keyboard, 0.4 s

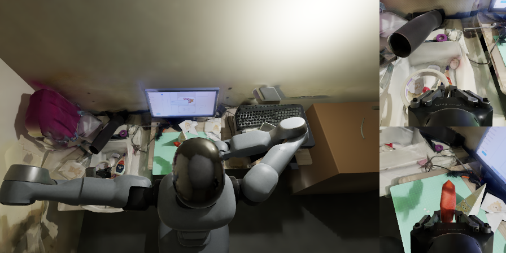R -24 1186 481, -57 74 36, 40 -13 91, 28. L -480 1206 367, 2 78 63, 100 -1 -1, 10. Camera 1406, 0 88 47, 100 0 0

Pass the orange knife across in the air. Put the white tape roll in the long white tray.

R> a81 f4 s3 q22 x16 L> a27 f62 s67 e3 x10
